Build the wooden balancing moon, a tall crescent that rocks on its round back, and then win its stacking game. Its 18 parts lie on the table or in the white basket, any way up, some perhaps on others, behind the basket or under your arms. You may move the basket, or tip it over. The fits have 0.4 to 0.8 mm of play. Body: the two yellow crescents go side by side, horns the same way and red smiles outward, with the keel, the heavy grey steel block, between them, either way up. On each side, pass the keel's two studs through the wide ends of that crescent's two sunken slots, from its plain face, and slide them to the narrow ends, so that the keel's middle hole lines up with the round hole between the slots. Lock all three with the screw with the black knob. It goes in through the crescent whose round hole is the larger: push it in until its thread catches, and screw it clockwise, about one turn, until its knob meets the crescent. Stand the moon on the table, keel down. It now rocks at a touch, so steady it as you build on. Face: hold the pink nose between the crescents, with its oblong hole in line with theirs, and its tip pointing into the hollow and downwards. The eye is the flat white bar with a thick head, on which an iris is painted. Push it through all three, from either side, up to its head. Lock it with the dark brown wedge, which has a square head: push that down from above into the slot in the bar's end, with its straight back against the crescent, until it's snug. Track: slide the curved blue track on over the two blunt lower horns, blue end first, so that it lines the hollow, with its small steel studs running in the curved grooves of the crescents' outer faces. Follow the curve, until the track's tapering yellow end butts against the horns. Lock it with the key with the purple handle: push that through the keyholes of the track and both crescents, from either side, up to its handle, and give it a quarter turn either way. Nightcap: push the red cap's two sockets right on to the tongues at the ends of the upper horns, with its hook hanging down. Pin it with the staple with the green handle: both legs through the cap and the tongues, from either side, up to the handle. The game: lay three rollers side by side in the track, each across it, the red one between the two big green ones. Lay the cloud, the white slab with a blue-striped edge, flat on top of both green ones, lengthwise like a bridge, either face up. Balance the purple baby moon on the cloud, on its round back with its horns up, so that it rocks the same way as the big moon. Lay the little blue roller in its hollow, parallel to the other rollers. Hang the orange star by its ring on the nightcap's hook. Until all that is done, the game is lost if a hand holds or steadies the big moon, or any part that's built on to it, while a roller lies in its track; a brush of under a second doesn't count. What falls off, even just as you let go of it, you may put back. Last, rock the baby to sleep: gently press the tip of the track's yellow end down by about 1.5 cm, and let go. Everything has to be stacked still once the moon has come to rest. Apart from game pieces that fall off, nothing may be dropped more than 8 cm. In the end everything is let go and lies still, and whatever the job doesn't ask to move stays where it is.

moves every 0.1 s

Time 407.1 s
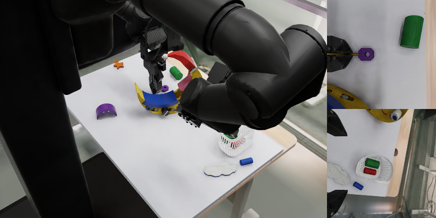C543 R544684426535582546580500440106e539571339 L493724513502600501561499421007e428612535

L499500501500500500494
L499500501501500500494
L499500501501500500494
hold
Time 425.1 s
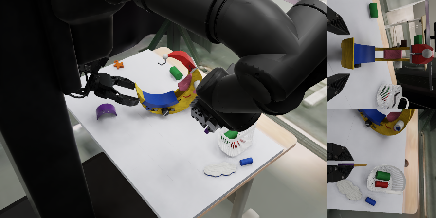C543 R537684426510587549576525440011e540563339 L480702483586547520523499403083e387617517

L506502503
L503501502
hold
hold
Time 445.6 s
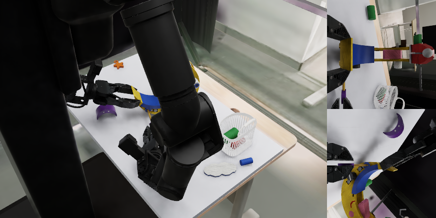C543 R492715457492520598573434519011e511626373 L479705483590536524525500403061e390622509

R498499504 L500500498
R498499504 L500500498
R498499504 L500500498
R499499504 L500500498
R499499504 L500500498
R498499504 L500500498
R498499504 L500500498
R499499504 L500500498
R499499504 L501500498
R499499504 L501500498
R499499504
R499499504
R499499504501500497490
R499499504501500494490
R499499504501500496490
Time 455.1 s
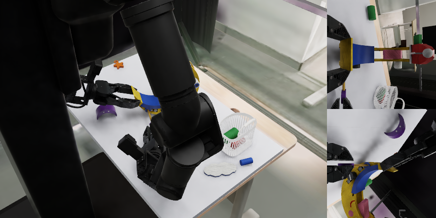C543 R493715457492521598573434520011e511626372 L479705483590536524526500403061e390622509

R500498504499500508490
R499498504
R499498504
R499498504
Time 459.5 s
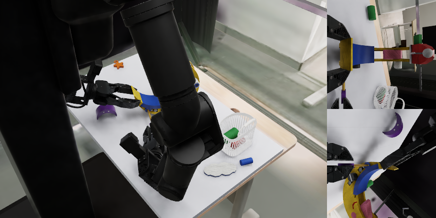C543 R493715457492521597575437520011e511626373 L479705483590536524526500403061e390622509

R499498498501499498490
R499498499
R499499496501500498490
R500499494501500497490
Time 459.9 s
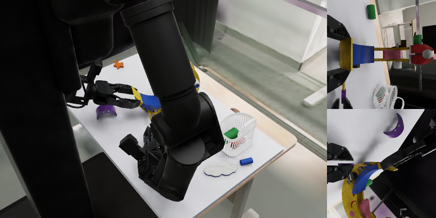C543 R493714456492520598573434519011e511626373 L479705482590536523525500403061e390622509

R500499495
R499500497 L499501502
L499501503
L499501503
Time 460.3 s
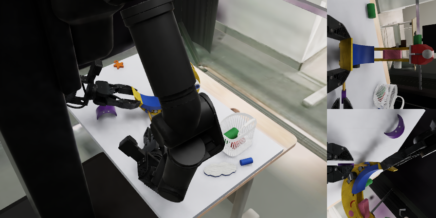C543 R493714455492520598572434519011e511626372 L479705482590536523525500403061e390622509

L499501503
L499500503
L499500503
L499500503
L499500503
L499500503
L499500503
L499501502
L500501502
L500501502
L500500502
L500500502
L500501502
R499500503500500498490 L500501502
R498499506500500497490 L500500502
R498499507500500497490
R498499507500500497490
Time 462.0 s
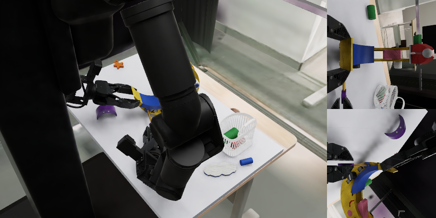C543 R492715456493520598570431519011e511626371 L479705483590536524525500403061e390622509

R498499505
R499499503 L501500498
R499499503 L501500498
R499499503 L501500498
R499499503 L501500498
R499499503 L501500498
R499499503 L501500498
R499499503 L501500498
R499499503 L501500498
R499499503 L501500498
R499499503
R499499503 L501500498
R499499503
R499499504502499497490
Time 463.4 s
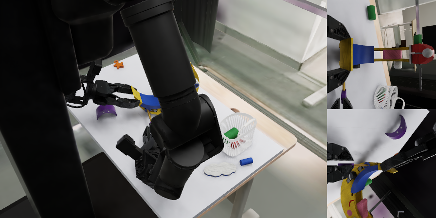C543 R492715457493520598568429519011e511626371 L479705483590536524525500403061e390622509

R499500504503499494490
R498500504502499496490
R498499504
R498499504
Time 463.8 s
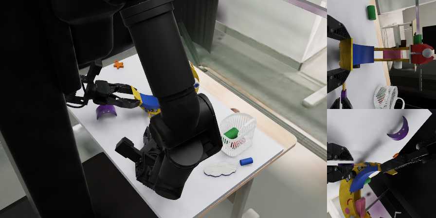C543 R492715457494519598565426518011e510626372 L479705483590536524525500403061e390622509

R498499504
R498499504
R498499504
R498499504
R498499504
R498499504
R498499504
R498499504
R498499504
R498499504
R498499504499500506490
R498499504498500512490
R498499504499499508490
R498499504
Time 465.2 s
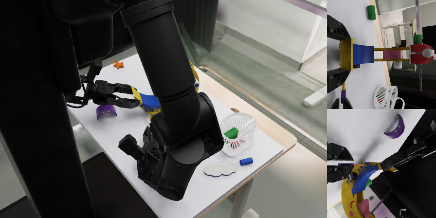C543 R493715457492520598572434520011e511626373 L479705483590536524525500403061e390622509

R498498504
R498498504
R498499504
R498499504
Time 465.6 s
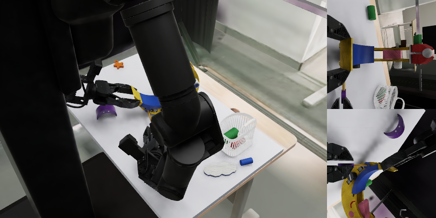C543 R493715457492520598572434520011e511626373 L479705483590536524525500403061e390622509

R498498504
R498498504
R498499504
R498499504
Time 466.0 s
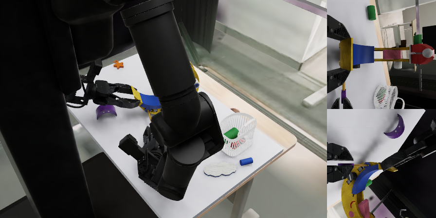C543 R493715457492520598572434520011e511626373 L479705483590536524525500403061e390622509

R498498504
R498498504
R498499504
R498499504501500496490
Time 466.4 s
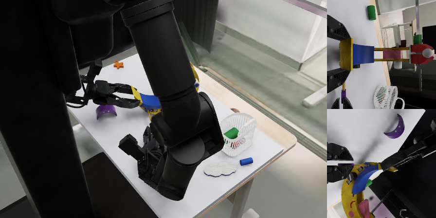C543 R493715457492520598571433520011e511626373 L479705483590536524525500403061e390622509

R497499504503500492490
R497499504503500490490
R497499504503500490490
R498499504502500495490
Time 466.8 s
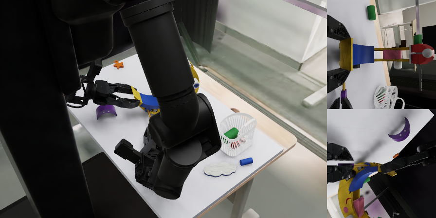C543 R492715457494518598562423517011e510627372 L479705483590536524525500403061e390622509

R498499504
R498499504
R498498504
R498498504
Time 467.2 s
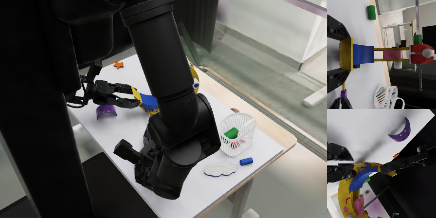C543 R492715457495517598561423517011e509627372 L479705483590536524525500403061e390622509

R498498504
R498499504
R498499504
R498498504
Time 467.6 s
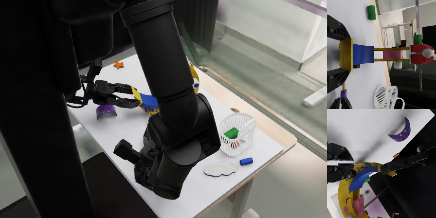C543 R492715457495517598561423517011e509627373 L479705483590536524525500403061e390622509

R498498504
R498498504
R498499504
R498499504
R498498504499500506490
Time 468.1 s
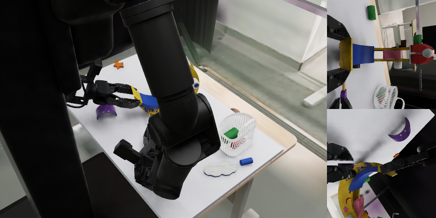C543 R492715457495518598563424517011e510627373 L479705483590536524525500403061e390622509

R499498504497499512490
R499498504497499513490
R499498504497499513490
R499498504499500508490
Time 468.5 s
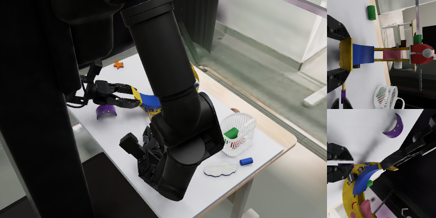C543 R492715457491521597575436520011e511626373 L479705483590536524525500403061e390622509

R499498504
R498498504
R498498504
R498498504
R498498504
R498498504
R498498504
R498498504
R498498504
R498498504
R498498504
R498498504
R498498504501499496490
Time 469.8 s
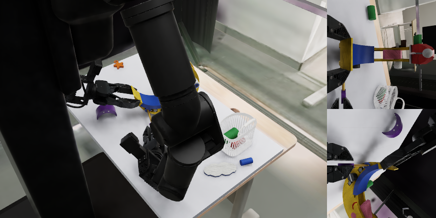C543 R492715457491521597575437521011e511626373 L479705483590536524525500403061e390622509

R499498504503499492490
R499498504503500490490
R498498505503500490490
R498498504502500494490
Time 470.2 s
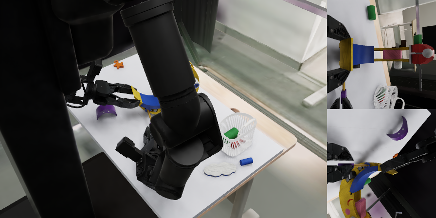C543 R492715457493519598566427519011e510626372 L479705483590536524525500403061e390622509

R499498504
R499498504
R499498504
R499498504
R499498504
R499498504
R499498504
R499498504
R499498504
R499498504
R499498504
R499498504
R499498504499500506490
R499497505498500512490
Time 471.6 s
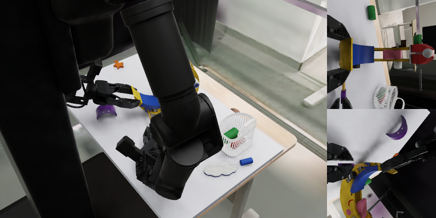C543 R492715457493520598569430519011e510626372 L479705483590536524526500403061e390622509

R499497505499500508490
R499498504
R499498504
R499498505
R499498505
R499498504
R499498504
R499498505
R499498505
R499498505
R499498504
R499498504
R499498505
R498499504502499495490
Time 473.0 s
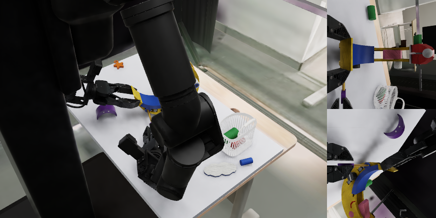C543 R492715457492521598572434520011e511626372 L479705483590536524525500403061e390622509

R497500504504499489490
R497500504503500492490
R496499504
R497499504
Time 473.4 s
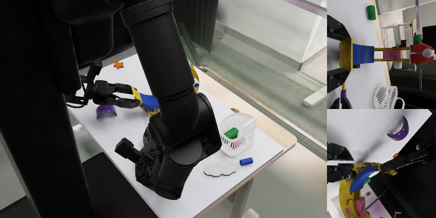C543 R492715457494518598565426518011e510627373 L479705483590536524526500403061e390622509

R497499504
R497499504
R497499504
R497499504
R497499504
R497499504
R497499504
R497499504
R497499504
R497499504
R498499504499500507490
R498499504497500512490
R498499504498499508490
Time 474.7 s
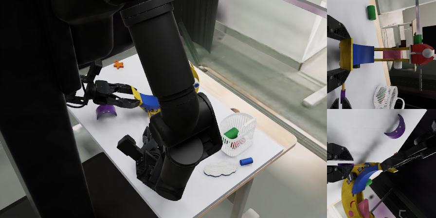C543 R492715457493520598572433519011e510627373 L479705483590536524526500403061e390622509

R498499504
R498499504
R498499504
R498499504
R498499504
R498499504
R498499504
R498499504
R498499504
R498499504
R498499504
R498499504
R498498501
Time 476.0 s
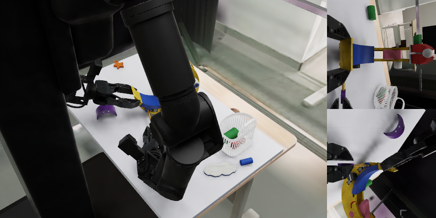C543 R492715457492520598572434520011e510627373 L479705483590536524526500403061e390622509

R499498498
R500498498
R500498497
R501498494
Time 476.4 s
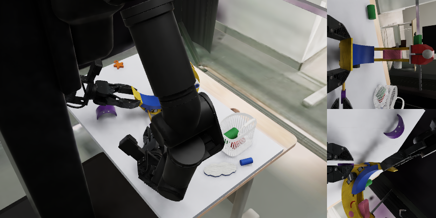C543 R493715456492520598572434520011e511626373 L479705482590536523525500403061e390622509

R500498494
R500499497
hold
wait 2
R499500502499500502490
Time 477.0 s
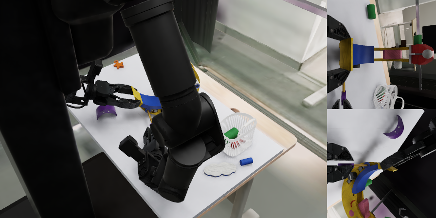C543 R493714455491520598573434520011e511626372 L479705482590536523525500403061e390622509

R499500505499500503490
R499499505
R498499507500500502490
R498499509500500504490
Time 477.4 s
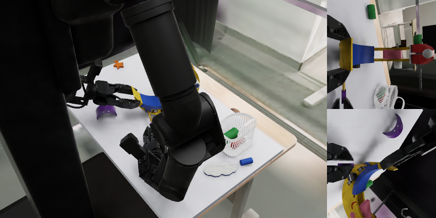C543 R493715456491521597575437521011e511626372 L479705482590536523525500403061e390622509

R498499508501499503490
R498499507
R498499507
R498498507
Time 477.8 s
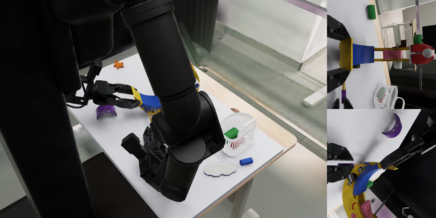C543 R493715456490521597576438521011e511627374 L479705482590536523525500403061e390622509

R498498507
R498498507
R498498507
R498498507
R498498507
R498498507
R498498507
R498498506
R498498506
R498498507
R498498505501500497490
R498498504501501493490
R498498504501501495490
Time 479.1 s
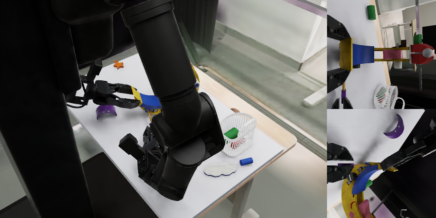C543 R492715457491521597573435520011e511626372 L479705483590536524525500403061e390622509

R498498504
R499499504
R499499504
R499499504
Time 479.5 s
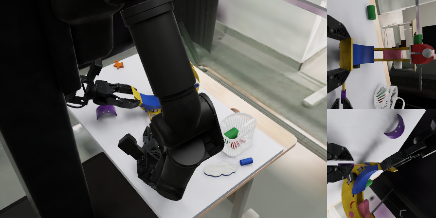C543 R492715457492521597572434520011e511626372 L479705483590536524525500403061e390622509

R499498504
R499498504
R499499504
R499499504
R499499504
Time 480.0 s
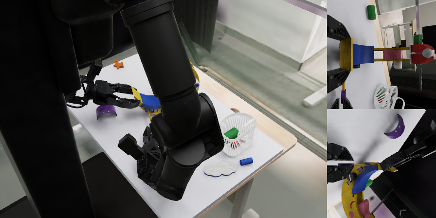C543 R492715457492521597572434520011e511626372 L479705483590536524525500403061e390622509

R499498504
R499498504
R499499504
R499498504499500506490
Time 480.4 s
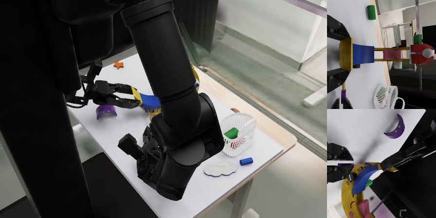C543 R492715457492521597573435520011e511626372 L479705483590536524525500403061e390622509

R499498504498500512490
R499498504499499508490
R499499504
R499499504
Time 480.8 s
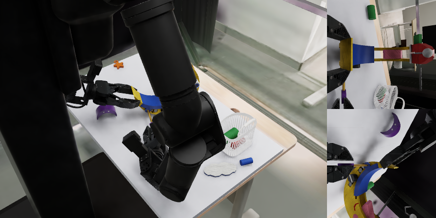C543 R493715456490522597578442522011e511626373 L479705482590536524525500403061e390622509

R498498504
R498498504
R498498504
R498499504
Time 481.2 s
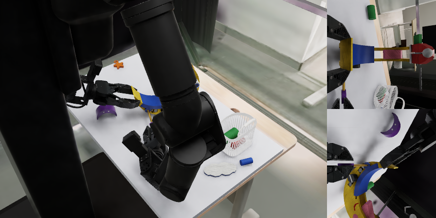C543 R493715456490522597578442522011e511626373 L479705483590536524525500403061e390622509

R498499504
R499498504
R499498504
R498498504
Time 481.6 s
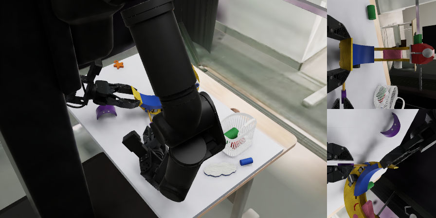C543 R493715456490522597578442522011e511626373 L479705482590536524525500403061e390622509

R498499504
R498499504
R498499504501500496490
R498499504503500491490
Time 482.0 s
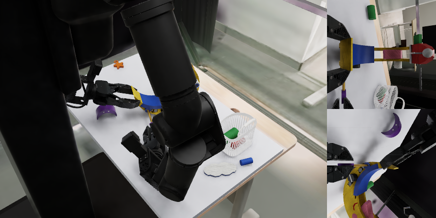C543 R493715456491522597576438521011e511626372 L479705483590536524525500403061e390622509

R498499504503500490490
R498499504503500490490
R498499504502500494490
R498499504
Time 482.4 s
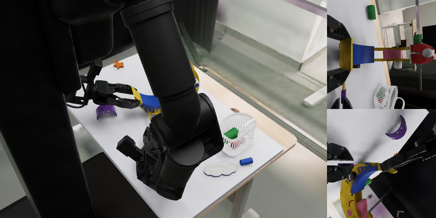C543 R492715456493520598569430519011e511626372 L479705483590536524525500403061e390622509

R498499504
R498499504
R499499504
R499499504
R498499504
R498499504
R499499504
R499499504
R498499504
R498499504
R499499504
R499498504499500506490
R499498504497500512490
R499498504497500513490
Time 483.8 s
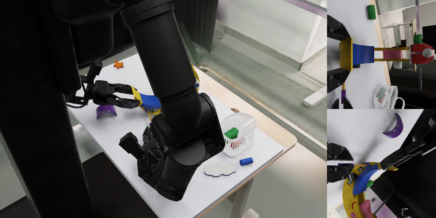C543 R492715456491522597576439521011e511626372 L479705483590536524525500403061e390622509

R500498504497500513490
R499498504499499508490
R499499504
R499499505
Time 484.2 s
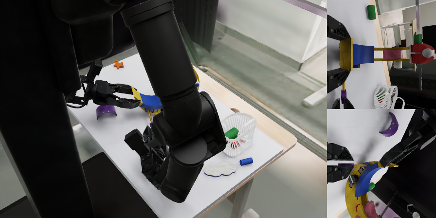C543 R493715456489523597581446523011e512626373 L479705482590536524525500403061e390622509

R498499504
R498499504
R498498504
R498498504
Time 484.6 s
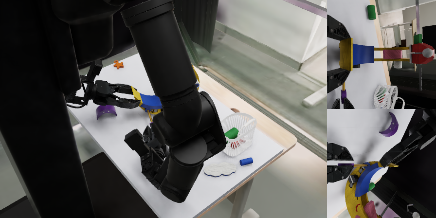C543 R493715456489523597581446523011e512626373 L479705482590536524525500403061e390622509

R498499504
R498499504
R498498504
R498498504
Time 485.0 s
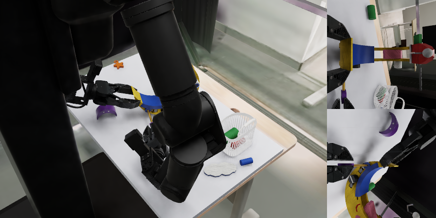C543 R493715456489523597581446523011e512626373 L479705482590536524525500403061e390622509

R498499504
R498499504
R498498504
R499498504502500496490
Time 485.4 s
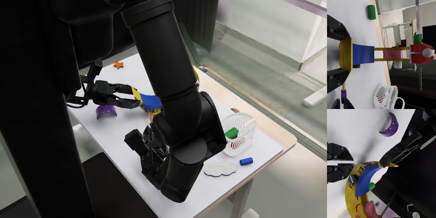C543 R493715456489523597581446523011e512626373 L479705482590536524525500403061e390622509

R499498504503500491490
R499498505503500490490
R499498505503500490490
R499498504502500495490
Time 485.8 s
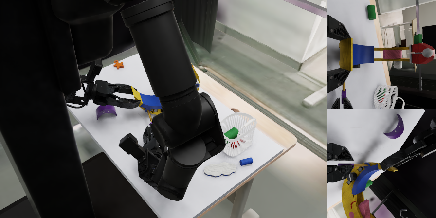C543 R493715456491521597572434521011e511626372 L479705482590536524525500403061e390622509

R499498504
R499498505
R499498505
R499498504
R499498504
R499498505
R499498505
R499498504
R499498504
R499498505
R499498505
R499498504
R499498504499500506490
R500498505498500512490
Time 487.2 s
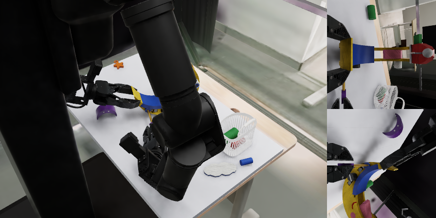C543 R493715456491522597576439521011e511626372 L479705482590536524525500403061e390622509

R500498505499500507490
R499498505
R499498504
R499498504
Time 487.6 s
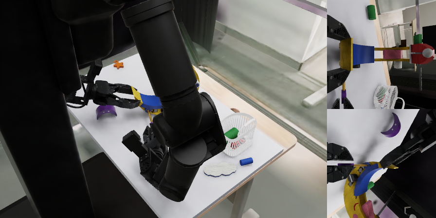C543 R493715456490523597578441522011e511626372 L479705482590536524525500403061e390622509

R499498504
R499498504
R499498504
R499498504
R499498504
R499498504
R499498504
R499498504
R499498504
R498499504502500495490
R497500504504500489490
R497500504503500493490
R497500504
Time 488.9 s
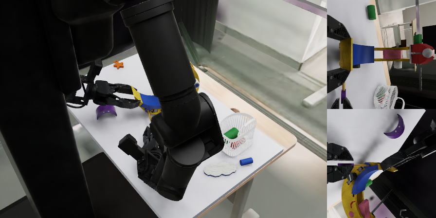C543 R492715456492521598572434520011e511626372 L479705482590536524525500403061e390622509

R497499504
R498499504
R498499504
R498499504
R498499504
R498499504
R498499504
R498499504
R498499504
R498499504
R498499504
R498499504499500506490
R498499504497500512490
